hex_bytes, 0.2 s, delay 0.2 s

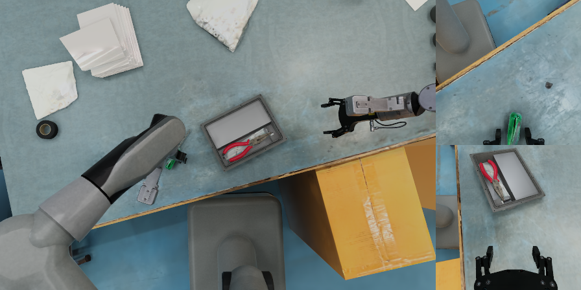R 312 792 121, -64 76 -4, -6 0 100, 69. L -142 886 12, -5 98 -20, -96 1 28, 43. Camera 908, 0 100 6, 100 0 0

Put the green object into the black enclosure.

8008008008008008000008037FC7FD8007FA80CFFF
